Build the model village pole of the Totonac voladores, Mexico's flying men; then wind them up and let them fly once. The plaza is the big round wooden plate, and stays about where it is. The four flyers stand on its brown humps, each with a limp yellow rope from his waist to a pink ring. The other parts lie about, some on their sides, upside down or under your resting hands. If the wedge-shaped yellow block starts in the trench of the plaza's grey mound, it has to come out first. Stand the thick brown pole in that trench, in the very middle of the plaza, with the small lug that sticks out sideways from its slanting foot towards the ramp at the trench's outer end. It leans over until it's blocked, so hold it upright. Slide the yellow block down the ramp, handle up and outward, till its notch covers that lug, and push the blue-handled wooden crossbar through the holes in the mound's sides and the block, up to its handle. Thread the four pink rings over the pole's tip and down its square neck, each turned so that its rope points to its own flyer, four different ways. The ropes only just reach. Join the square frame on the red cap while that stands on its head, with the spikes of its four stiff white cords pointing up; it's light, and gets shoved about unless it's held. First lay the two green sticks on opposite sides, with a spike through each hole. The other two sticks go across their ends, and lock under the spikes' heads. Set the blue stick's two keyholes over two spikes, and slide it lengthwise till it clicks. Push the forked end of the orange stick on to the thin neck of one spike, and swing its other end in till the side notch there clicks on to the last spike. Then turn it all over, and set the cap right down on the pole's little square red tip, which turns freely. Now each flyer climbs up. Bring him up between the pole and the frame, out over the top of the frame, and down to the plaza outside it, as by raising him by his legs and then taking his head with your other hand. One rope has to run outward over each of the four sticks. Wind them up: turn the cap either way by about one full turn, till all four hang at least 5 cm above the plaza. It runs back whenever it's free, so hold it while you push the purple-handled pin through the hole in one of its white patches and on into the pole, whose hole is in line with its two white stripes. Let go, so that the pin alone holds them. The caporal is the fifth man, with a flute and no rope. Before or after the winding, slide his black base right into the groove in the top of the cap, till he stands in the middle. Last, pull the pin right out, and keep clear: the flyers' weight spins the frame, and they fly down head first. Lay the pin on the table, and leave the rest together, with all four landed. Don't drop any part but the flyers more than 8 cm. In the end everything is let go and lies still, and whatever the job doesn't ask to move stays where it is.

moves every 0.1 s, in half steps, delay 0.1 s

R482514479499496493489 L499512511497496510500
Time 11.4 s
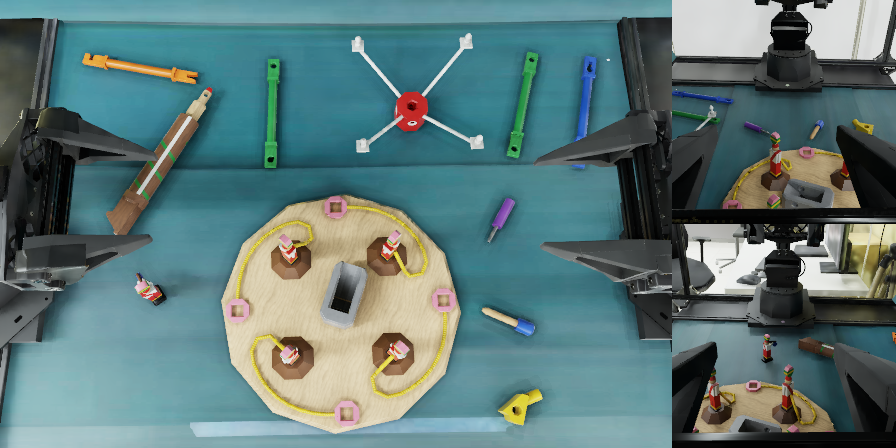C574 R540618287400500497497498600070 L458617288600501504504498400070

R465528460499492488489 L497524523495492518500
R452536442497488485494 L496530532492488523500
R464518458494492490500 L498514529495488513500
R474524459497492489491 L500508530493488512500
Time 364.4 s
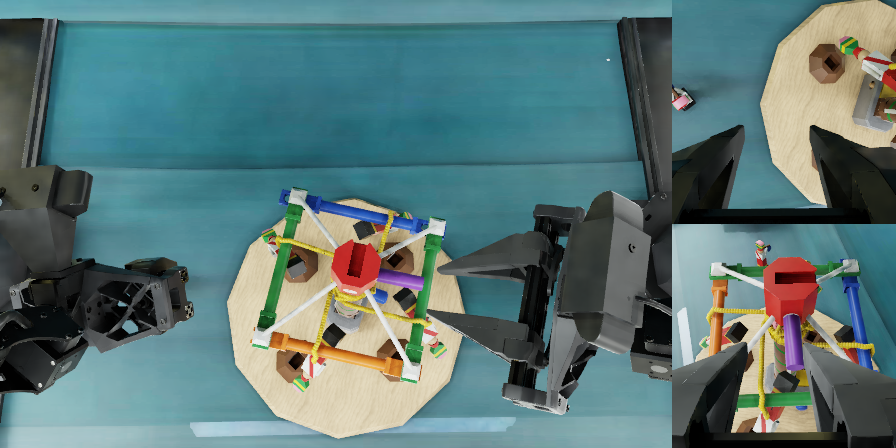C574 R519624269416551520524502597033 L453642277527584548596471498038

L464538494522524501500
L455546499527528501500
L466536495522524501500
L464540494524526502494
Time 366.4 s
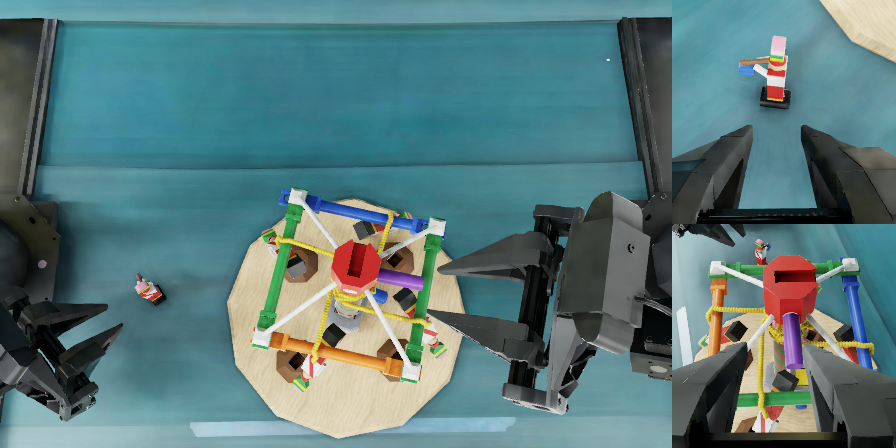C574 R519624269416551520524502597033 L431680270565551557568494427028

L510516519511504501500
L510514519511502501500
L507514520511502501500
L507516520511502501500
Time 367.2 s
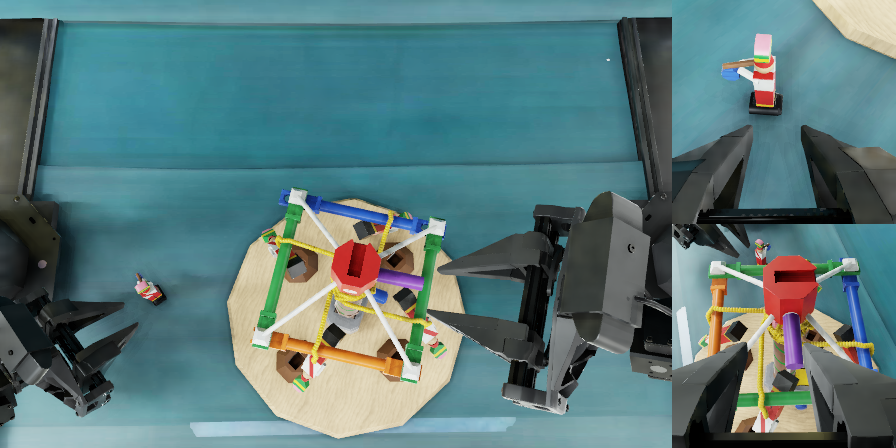C574 R519624269416551520524502597033 L434683272567549556566496425028

L498502512508500502500
L498502512506500501500
L499502511506500501500
L498500508
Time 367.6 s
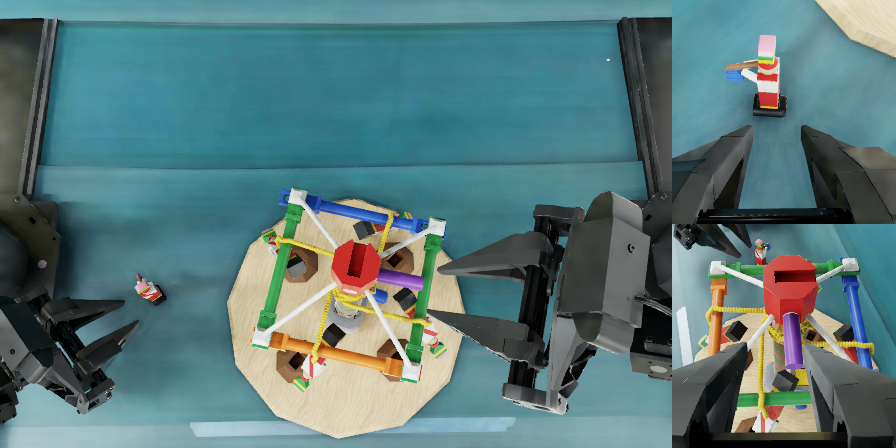C574 R519624269416551520524502597033 L434684272567548557566498425028

L500500504
hold
hold
hold
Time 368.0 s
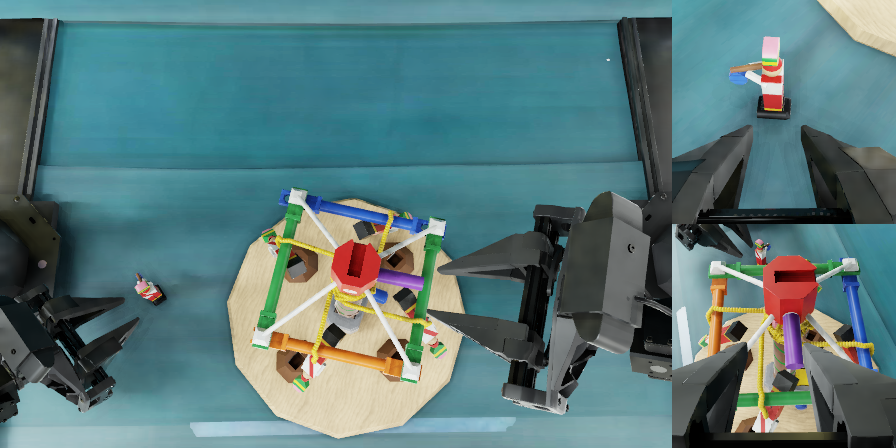C574 R519624269416551520524502597033 L434684273567548558566499425028

hold
L510506515500506500500
L521514529501510498500
L524518531500508500500
L522518523
L516514516
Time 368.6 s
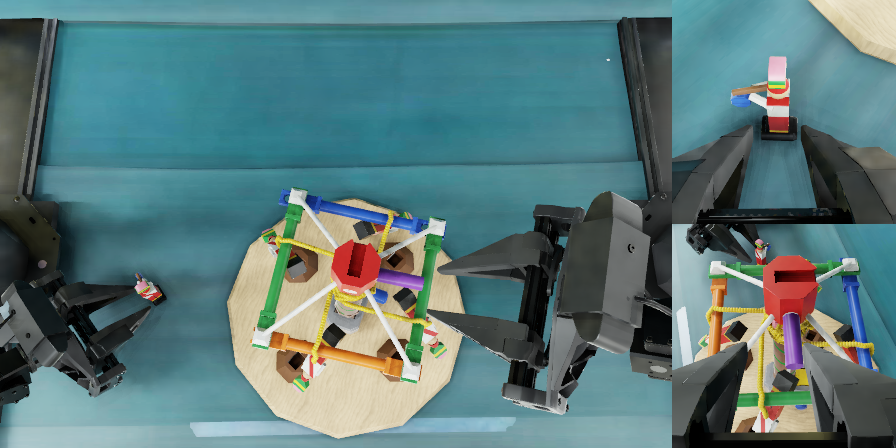C574 R519624269416551520524502597033 L438686277569547555562499422028

L511510508
L506506506
L503504504
L501504503
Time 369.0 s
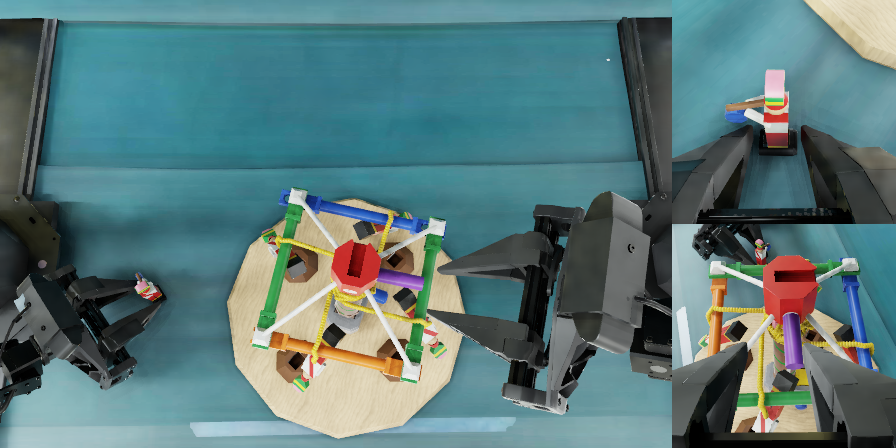C574 R519624269416551520524502597033 L440687279570547554562500421028

hold
hold
hold
L499502502500498500478
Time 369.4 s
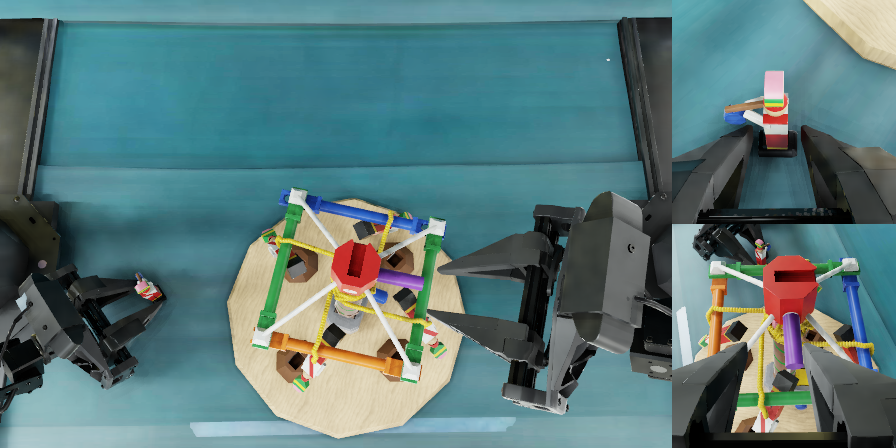C574 R519624269416551520524502597033 L440687279570547554562500421028

L500500500498498499478
L500500500500498500490
L500500500500498500495
L500500500498500499495
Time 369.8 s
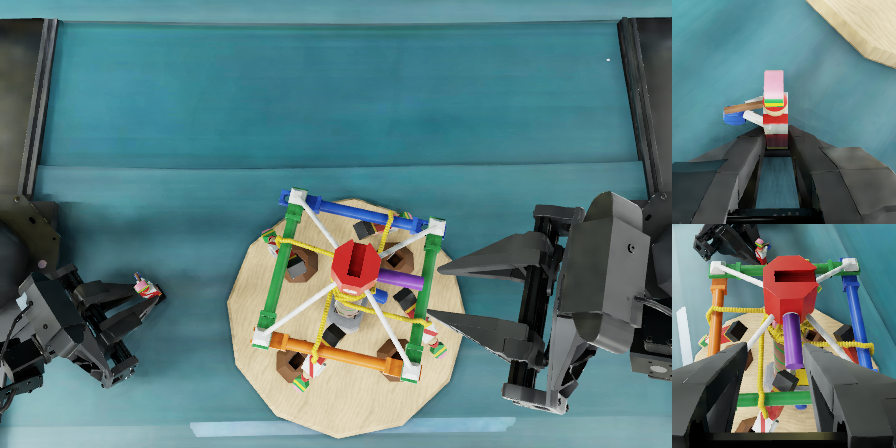C574 R519624269416551520524502597033 L440688279569547555562500422011

L501500498498500499495
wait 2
L501470498
L501438498
L508404502500504500490
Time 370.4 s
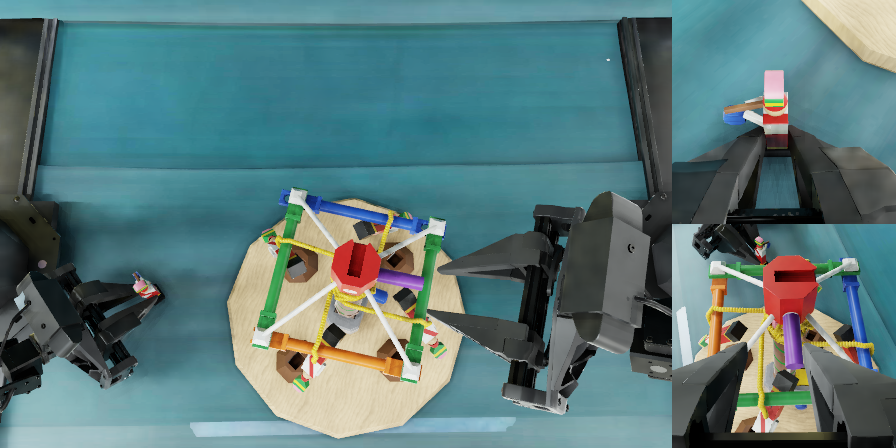C574 R519624269416551520524502597033 L440685279569547554562500421011

L514388508499506497490
L522378510497508496490
L527376513497510496490
L541378508496512495490
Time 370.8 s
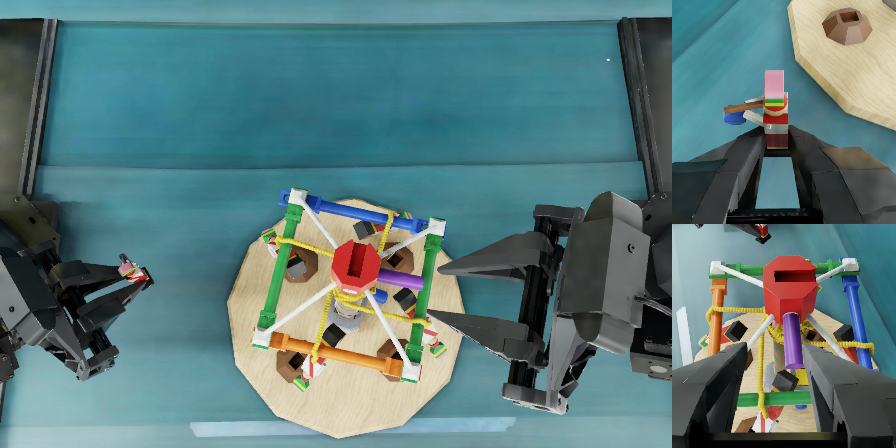C574 R519624269416551520524502597033 L442666281571547552558502418012

L552378505496512495490
L566384504496516495490
L574390506494518494490
L582398508495518493490
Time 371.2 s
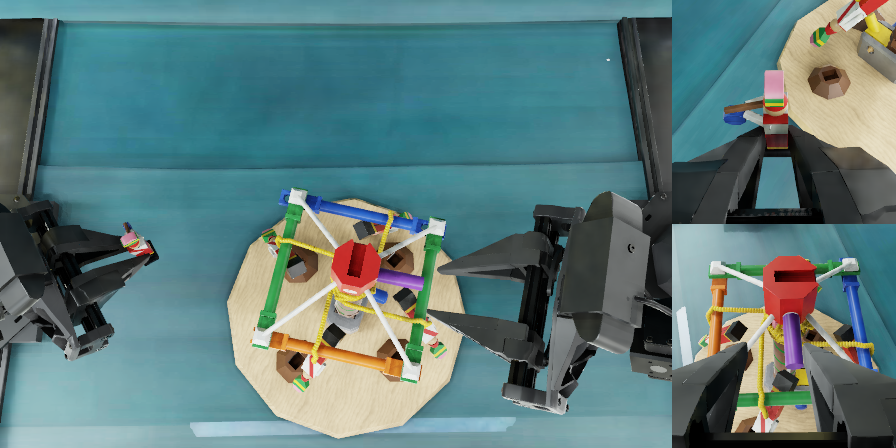C574 R519624269416551520524502597033 L450647284575549546551502414012

L588402509495520493490
L593404509495520493490
L596404511496522491490
L594418508498522492490
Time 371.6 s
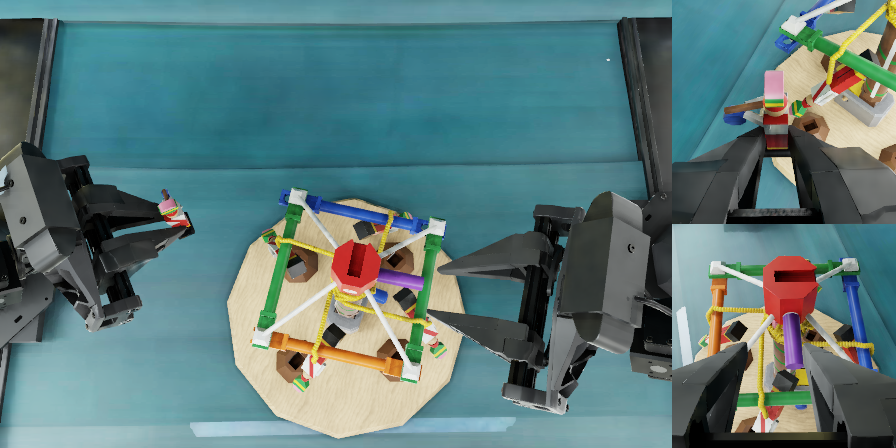C574 R519624269416551520524502597033 L463634288579549537542501409011

L590426506496522491490
L572438501496520491490
L575446500496524491490
L584454500496530491490
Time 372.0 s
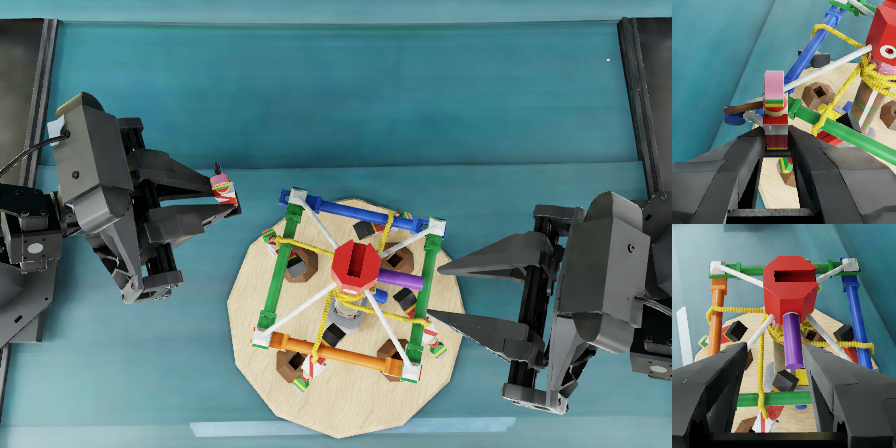C574 R519624269416551520524502597033 L475626290582550527530501405012

L571458500494522490490
L570464501492522489490
L555466496497520489490
L558470497495520488490
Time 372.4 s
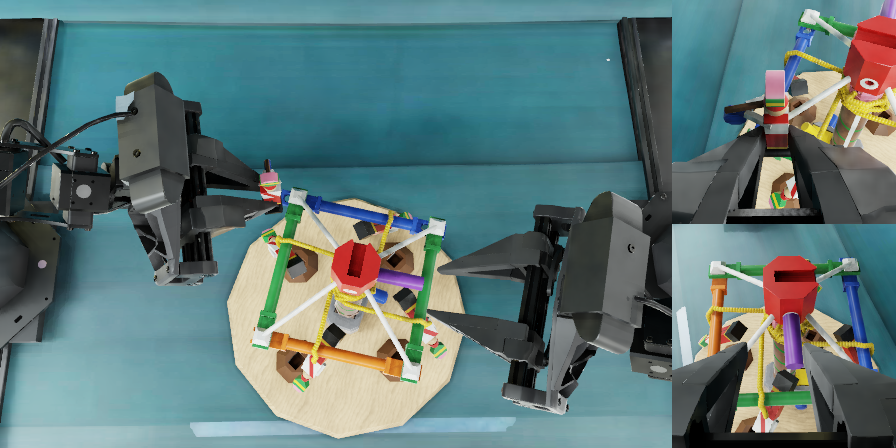C574 R519624269416551520524502597033 L485626291584552513515502401011

L553466499495516488490
L559468500492518489490
L554468502493516487490
L562470504491518488490
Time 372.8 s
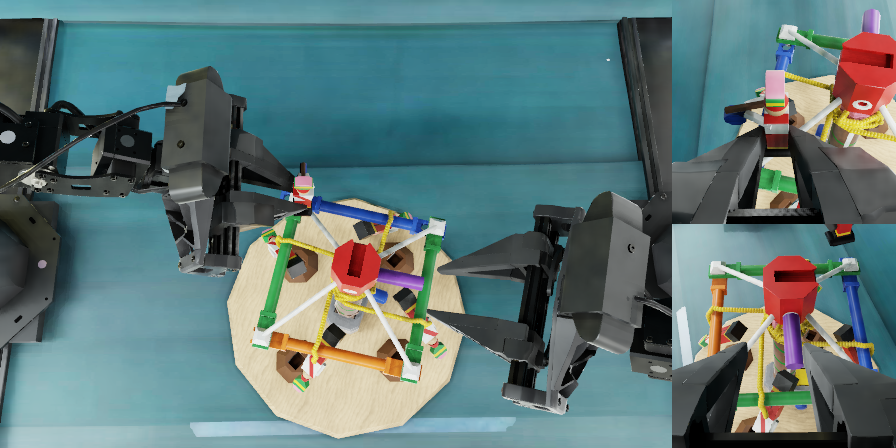C574 R519624269416551520524502597033 L492627290585552501500502400011

L554470504492514489490
L554470502492514489490
L551470498494516490490
L550470495496516491490
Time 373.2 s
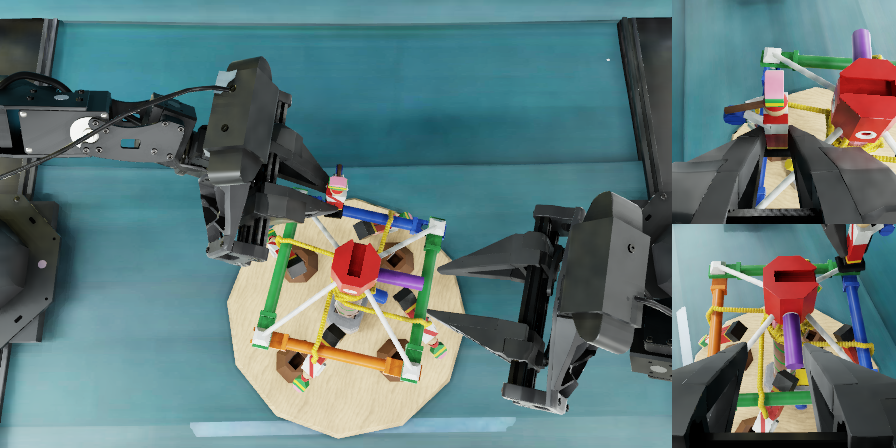C574 R519624269416551520524502597033 L499628290585552489488499401012

L544470499496512491490
L531468501499508490490
L520466497500502491490
L513464489501500489490
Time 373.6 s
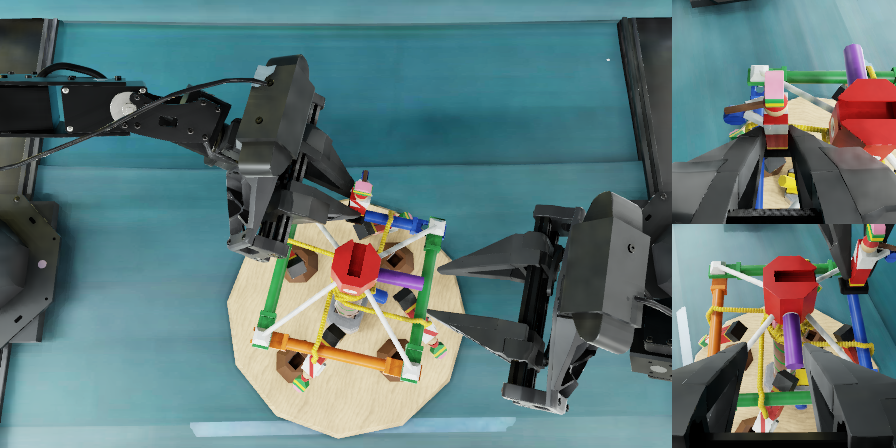C574 R519624269416551520524502597033 L504629289584551481480497402012

L510464485501500489490
L510464482501500489490
L507464479500500491490
L506466481502500492490
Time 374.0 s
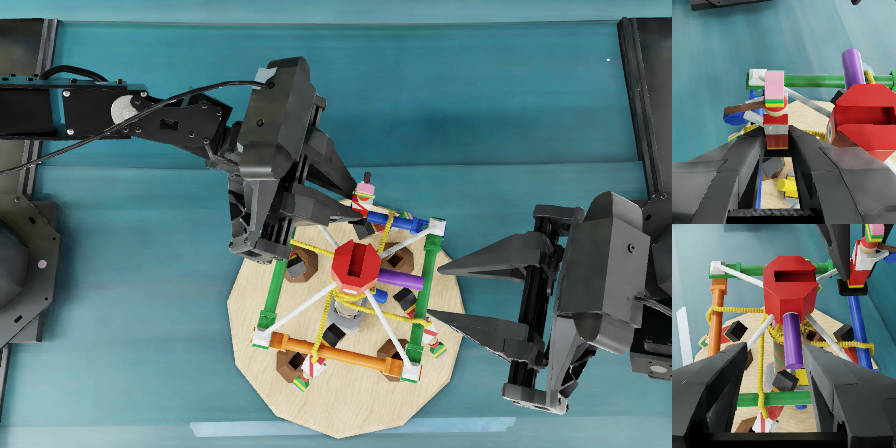C574 R519624269416551520524502597033 L504628288584551482481496402012

L507466483503500490490
L505464487503500490490
L504464488501500489490
L505464491501500489490
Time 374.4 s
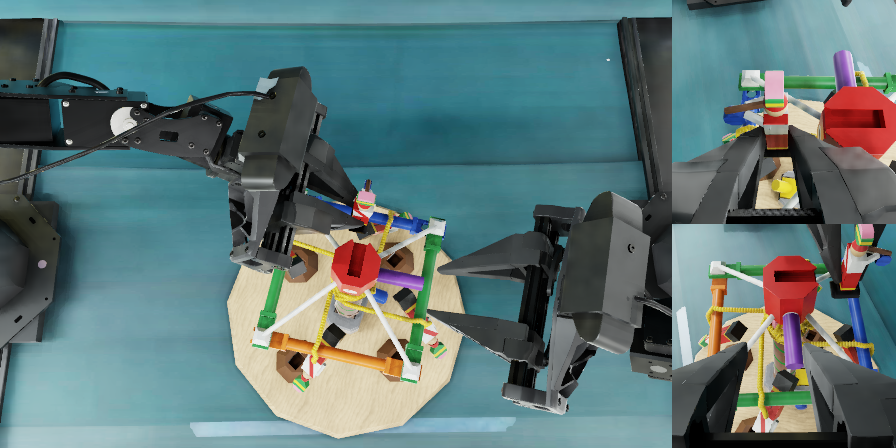C574 R519624269416551520524502597033 L504628287584551482481497402012

L504468493500500491490
L504468493502502492490
L504470493502502492490
L504470493502502492490
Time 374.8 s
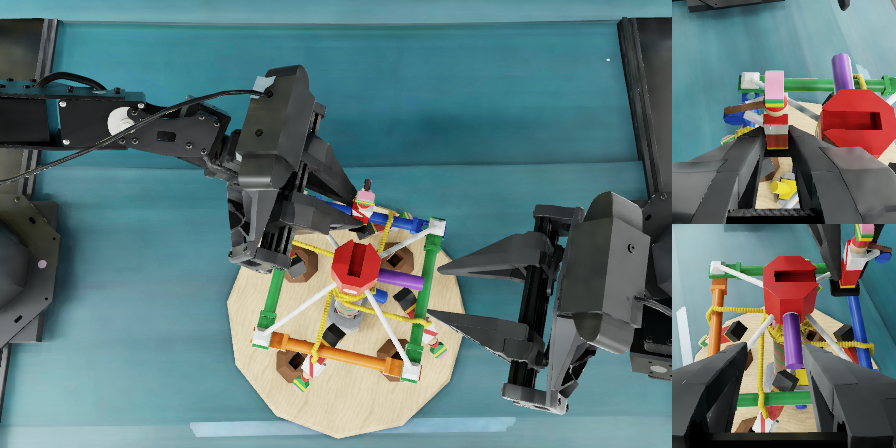C574 R519624269416551520524502597033 L504627286585550482481497402012

L506476497501500494490
L505482498
L504490500
L502494501
